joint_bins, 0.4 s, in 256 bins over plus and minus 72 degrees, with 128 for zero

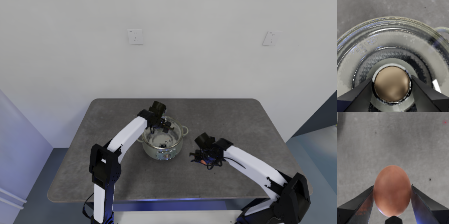R joints 36 83 65 -56 12 45, 274 -153 127, 32 -2 -95, -18 -98 -4, 42. L joints -29 112 105 -47 -1 0, 452 60 182, 49 -25 -84, -46 -89 0, 45. Camera -120 52 884, 70 -3 -72, -2 -100 2

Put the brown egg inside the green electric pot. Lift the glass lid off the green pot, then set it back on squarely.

131 140 151 126 126 109 91 135 123 134 117 128 128 87
